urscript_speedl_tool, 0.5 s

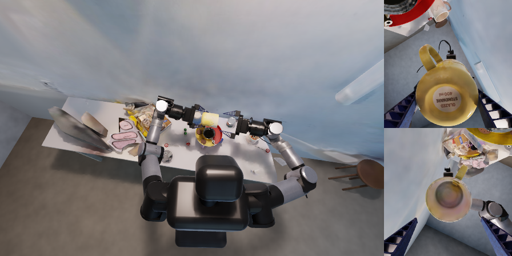R 177 891 428, -92 21 33, -20 45 -87, 102. L 76 910 460, 95 31 -11, 24 -45 86, 84. Camera 1270, -1 92 40, 100 1 0

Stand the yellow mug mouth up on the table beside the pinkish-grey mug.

speedl(in_tool([0.000, 0.000, 0.000, 0.00, 0.00, 0.00]), a=5) # right
rq_move(1) # right
speedl(in_tool([-0.002, -0.001, 0.002, -0.02, -0.02, 0.00]), a=5) # left
rq_move(147) # left
